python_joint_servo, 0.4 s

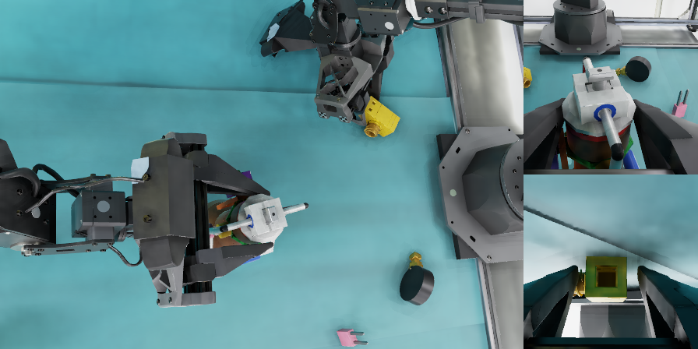R joints -36 27 20 1 88 2, 128 -262 15, -42 -58 -70, 81 -59 0, 40. L joints -7 6 44 -8 -47 5, -45 -18 174, -3 -99 -10, -100 3 1, 44. Camera -114 199 696, 19 -38 -90, -9 -92 37
right.servo_j([-0.626, 0.475, 0.353, 0.024, 1.539, 0.030])
right.gripper.move(0.040)
left.servo_j([-0.127, 0.108, 0.774, -0.147, -0.818, 0.080])
left.gripper.move(0.044)

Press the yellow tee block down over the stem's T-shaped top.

right.servo_j([-0.626, 0.475, 0.354, 0.024, 1.538, 0.030])
right.gripper.move(0.000)
left.gripper.move(0.000)
